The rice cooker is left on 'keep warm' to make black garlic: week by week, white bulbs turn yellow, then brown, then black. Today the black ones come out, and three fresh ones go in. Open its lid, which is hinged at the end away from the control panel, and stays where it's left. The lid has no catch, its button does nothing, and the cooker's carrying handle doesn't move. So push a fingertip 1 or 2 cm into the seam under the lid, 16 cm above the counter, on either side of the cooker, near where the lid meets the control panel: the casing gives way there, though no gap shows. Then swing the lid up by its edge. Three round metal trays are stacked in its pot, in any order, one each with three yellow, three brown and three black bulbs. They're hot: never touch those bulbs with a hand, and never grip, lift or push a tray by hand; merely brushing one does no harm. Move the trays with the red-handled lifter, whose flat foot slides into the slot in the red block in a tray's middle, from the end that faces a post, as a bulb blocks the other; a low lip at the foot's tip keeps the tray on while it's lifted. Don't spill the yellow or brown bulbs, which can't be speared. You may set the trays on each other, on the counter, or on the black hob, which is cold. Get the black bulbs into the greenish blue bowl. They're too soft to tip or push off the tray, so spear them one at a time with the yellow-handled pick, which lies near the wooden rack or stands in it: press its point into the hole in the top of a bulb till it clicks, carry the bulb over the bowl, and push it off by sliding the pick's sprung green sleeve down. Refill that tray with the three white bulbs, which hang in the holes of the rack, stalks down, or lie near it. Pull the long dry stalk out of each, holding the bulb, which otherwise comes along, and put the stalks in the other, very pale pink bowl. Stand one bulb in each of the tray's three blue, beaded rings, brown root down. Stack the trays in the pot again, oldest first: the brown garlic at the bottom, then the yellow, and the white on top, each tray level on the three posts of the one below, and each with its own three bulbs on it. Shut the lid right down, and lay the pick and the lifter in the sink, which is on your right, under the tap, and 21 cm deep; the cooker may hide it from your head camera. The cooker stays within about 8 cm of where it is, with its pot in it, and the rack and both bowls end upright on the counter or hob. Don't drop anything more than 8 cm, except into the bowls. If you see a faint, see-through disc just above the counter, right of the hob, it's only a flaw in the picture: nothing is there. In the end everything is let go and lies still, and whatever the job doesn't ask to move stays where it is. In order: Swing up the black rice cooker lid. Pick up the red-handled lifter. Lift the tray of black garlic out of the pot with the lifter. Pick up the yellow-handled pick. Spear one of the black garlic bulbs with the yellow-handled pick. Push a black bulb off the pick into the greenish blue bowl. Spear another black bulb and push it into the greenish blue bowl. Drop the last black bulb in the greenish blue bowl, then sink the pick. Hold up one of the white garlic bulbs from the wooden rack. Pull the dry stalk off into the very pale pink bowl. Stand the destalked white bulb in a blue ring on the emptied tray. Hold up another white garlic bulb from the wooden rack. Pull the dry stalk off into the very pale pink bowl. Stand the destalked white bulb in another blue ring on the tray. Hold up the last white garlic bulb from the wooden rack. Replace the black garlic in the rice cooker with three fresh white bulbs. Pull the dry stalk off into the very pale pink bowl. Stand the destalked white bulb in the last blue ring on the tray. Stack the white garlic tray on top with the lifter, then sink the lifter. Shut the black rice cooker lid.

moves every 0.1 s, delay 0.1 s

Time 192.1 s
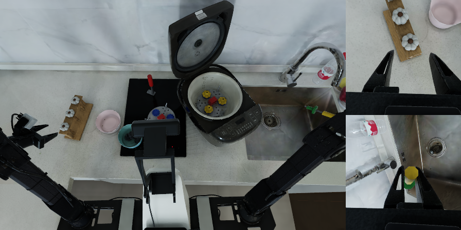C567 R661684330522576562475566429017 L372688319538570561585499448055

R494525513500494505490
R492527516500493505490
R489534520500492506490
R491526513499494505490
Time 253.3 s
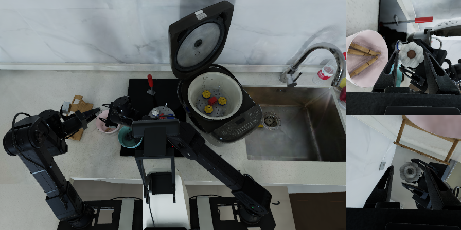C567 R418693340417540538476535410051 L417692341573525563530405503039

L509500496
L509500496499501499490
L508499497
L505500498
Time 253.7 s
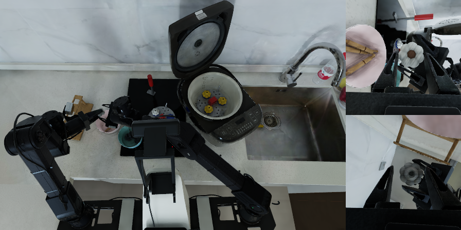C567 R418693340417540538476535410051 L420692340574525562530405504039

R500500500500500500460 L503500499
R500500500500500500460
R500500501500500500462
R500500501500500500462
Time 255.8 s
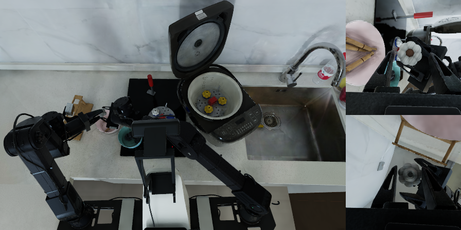C567 R420694338417542537479537410038 L419691338574525562530405503052

R518494502506495494490 L483482507507497507500
R520501503510492490490 L487478518510498510500
R523504504511491488490 L490472525513498511500
R524503504510491487490 L493472527513498511500
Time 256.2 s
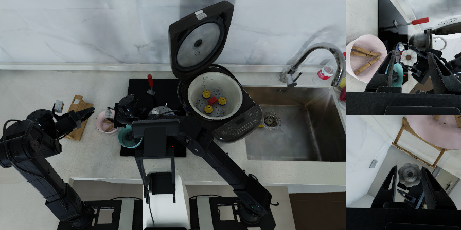C567 R427694338418546535492550414038 L412684340570527566540409495051

R524502503510491487490 L494473527513499511500
R523501503511491488490 L495472527513499511500
R523502504511491488490 L497481517508500506500
R524503504510491488490 L501490506503501502500
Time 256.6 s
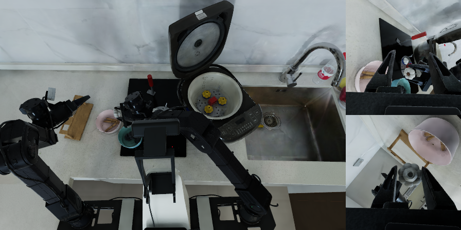C567 R435695339423555532513563424038 L409675350563526573554418483051

R524503504510492487490 L501498501
R524502504511492487490 L501498500
R523502502511491488490 L501497501
R523502503510491488490 L501497501
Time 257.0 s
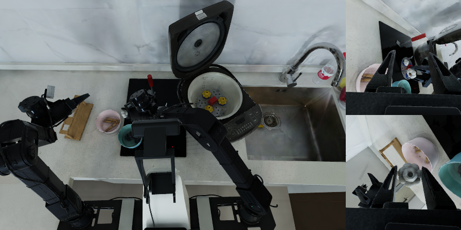C567 R443697340428563531535571438038 L408675351563527573555418482051

R524503504510491487490 L501498500
R523503504511491488490
R523502503511492488490
R524503502511492487490
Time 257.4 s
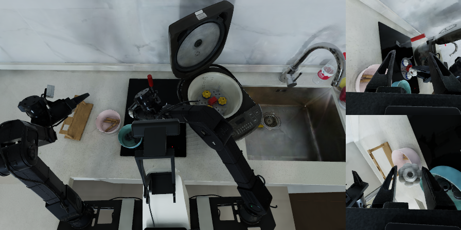C567 R452699341436569533555571456038 L409674351563526573555419481051

R523502502511491488490
R524502503510491488490
R524503503510492487490
R523502503511492488490
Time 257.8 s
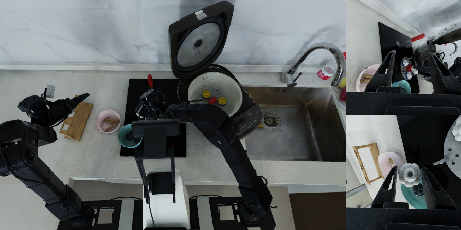C567 R460701342443574536571566477038 L409674351563526573555419481051

R523503502511491488490
R524503503511491488490
R524502504511491488490
R523502503511491488490
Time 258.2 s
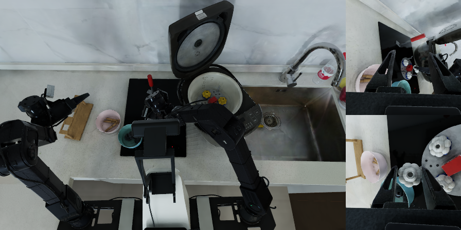C567 R469703343451577541584554498038 L409674351563526573555419481051

R523502503511492488490
R523503502511492488490
R523503502511491488490
R523503503510491487490
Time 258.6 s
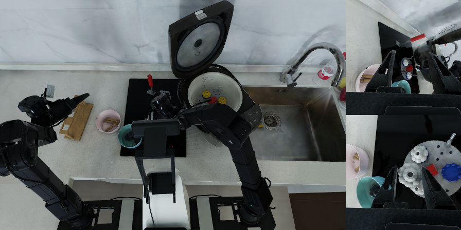C567 R477705344458577548591538518038 L409674351563526573555419481051

R524502503511492488490
R523502503511492488490
R524503502511492488490
R522504502510492489490
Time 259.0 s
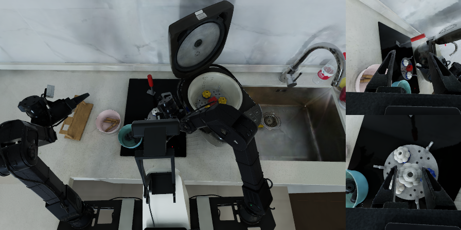C567 R485706345465575556592517535038 L409674351563526573555419481051

R516502501506495493490
R509505501503498496490
R505507502503499498490
R505509501
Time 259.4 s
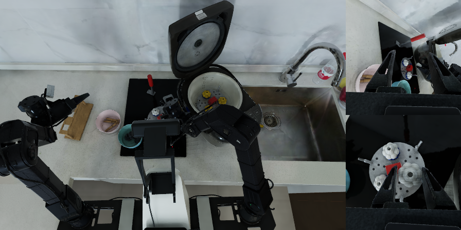C567 R490708346467573560590506543038 L409674351563526573555419481051

R505511500501499498490
R504509500501499498490
R504508501501499498490
R504509500501499498490
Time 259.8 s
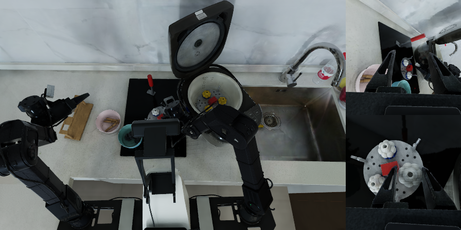C567 R491711346468572561590503544038 L409674351563526573555419481051

R504508500
R503505500
R502501501
hold
